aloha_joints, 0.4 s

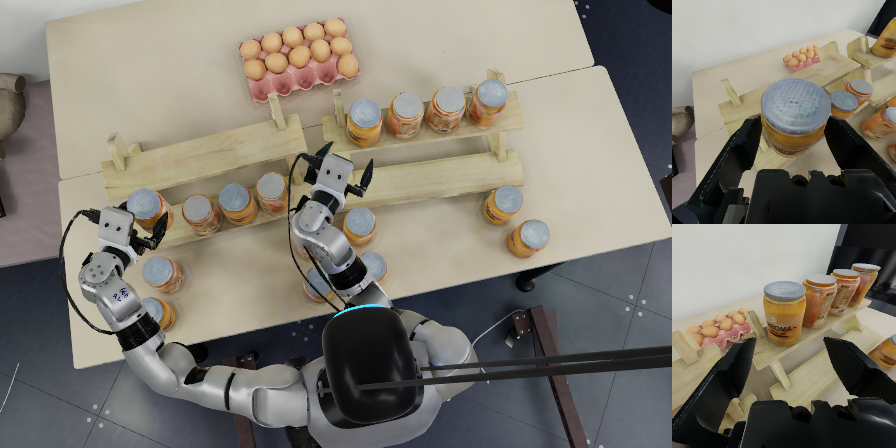R joints -71 26 -3 13 7 44 -78, 395 -45 196, 79 -55 -27, -57 -82 0, 74. L joints -45 72 9 27 -30 40 -61, 353 324 201, 79 -43 -44, -47 -88 0, 64. Camera 12 48 1270, 24 -4 -97, -17 -99 0
[-0.785, 1.254, 0.160, 0.473, -0.521, 0.694, -1.060, 0.78, -1.231, 0.461, -0.055, 0.222, 0.113, 0.764, -1.363, 0.91]

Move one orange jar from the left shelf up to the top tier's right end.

[-0.787, 1.259, 0.167, 0.472, -0.526, 0.692, -1.064, 0.27, -1.231, 0.461, -0.055, 0.222, 0.114, 0.764, -1.363, 0.91]
